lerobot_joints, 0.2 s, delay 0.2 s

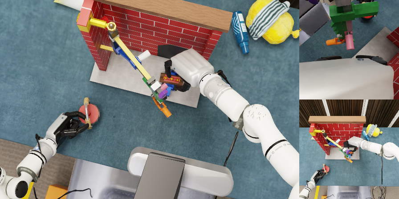R joints 75 -57 23 -85 29 -8 -80, 454 -29 256, -38 33 -87, 71 70 -5, 29, tips -13 74 129, -11 126 134, -17 90 80, -35 89 75, -54 94 72. L joints -34 -80 17 -106 56 67 -65, 302 205 92, 46 -87 15, 72 27 -64, 14, tips 20 76 128, 23 115 133, 24 86 78, 40 87 71, 58 93 65. Camera 195 -17 1360, 17 4 -98, 21 -98 0
{"right_j1.pos": 74.6, "right_j2.pos": -57.2, "right_j3.pos": 22.7, "right_j4.pos": -84.8, "right_j5.pos": 28.6, "right_j6.pos": -8.2, "right_j7.pos": -80.3, "right_grip.pos": 29, "right_thumb_x.pos": -12.8, "right_thumb_y.pos": 74.5, "right_thumb_z.pos": 128.6, "right_index_x.pos": -11.5, "right_index_y.pos": 126.1, "right_index_z.pos": 134.5, "right_middle_x.pos": -17.1, "right_middle_y.pos": 89.7, "right_middle_z.pos": 80.4, "right_ring_x.pos": -34.9, "right_ring_y.pos": 89.0, "right_ring_z.pos": 75.3, "right_little_x.pos": -54.0, "right_little_y.pos": 94.4, "right_little_z.pos": 72.2, "left_j1.pos": -33.6, "left_j2.pos": -80.1, "left_j3.pos": 17.1, "left_j4.pos": -106.0, "left_j5.pos": 56.0, "left_j6.pos": 67.3, "left_j7.pos": -65.1, "left_grip.pos": 14, "left_thumb_x.pos": 19.8, "left_thumb_y.pos": 76.5, "left_thumb_z.pos": 127.6, "left_index_x.pos": 23.2, "left_index_y.pos": 114.9, "left_index_z.pos": 132.8, "left_middle_x.pos": 23.7, "left_middle_y.pos": 85.7, "left_middle_z.pos": 78.5, "left_ring_x.pos": 40.5, "left_ring_y.pos": 87.0, "left_ring_z.pos": 70.9, "left_little_x.pos": 58.1, "left_little_y.pos": 93.5, "left_little_z.pos": 64.6}

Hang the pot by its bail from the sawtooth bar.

{"right_j1.pos": 82.7, "right_j2.pos": -75.4, "right_j3.pos": 2.5, "right_j4.pos": -57.5, "right_j5.pos": 30.4, "right_j6.pos": -27.5, "right_j7.pos": -66.7, "right_grip.pos": 34, "right_thumb_x.pos": -12.9, "right_thumb_y.pos": 74.7, "right_thumb_z.pos": 128.6, "right_index_x.pos": -11.5, "right_index_y.pos": 126.0, "right_index_z.pos": 134.4, "right_middle_x.pos": -17.2, "right_middle_y.pos": 89.7, "right_middle_z.pos": 80.5, "right_ring_x.pos": -34.9, "right_ring_y.pos": 89.0, "right_ring_z.pos": 75.3, "right_little_x.pos": -54.0, "right_little_y.pos": 94.4, "right_little_z.pos": 72.1, "left_j1.pos": -44.1, "left_j2.pos": -74.3, "left_j3.pos": 18.9, "left_j4.pos": -110.5, "left_j5.pos": 56.5, "left_j6.pos": 61.2, "left_j7.pos": -60.5, "left_grip.pos": 0, "left_thumb_x.pos": 19.9, "left_thumb_y.pos": 76.2, "left_thumb_z.pos": 127.7, "left_index_x.pos": 23.2, "left_index_y.pos": 114.9, "left_index_z.pos": 132.9, "left_middle_x.pos": 23.7, "left_middle_y.pos": 85.7, "left_middle_z.pos": 78.4, "left_ring_x.pos": 40.4, "left_ring_y.pos": 87.0, "left_ring_z.pos": 70.8, "left_little_x.pos": 58.1, "left_little_y.pos": 93.5, "left_little_z.pos": 64.6}
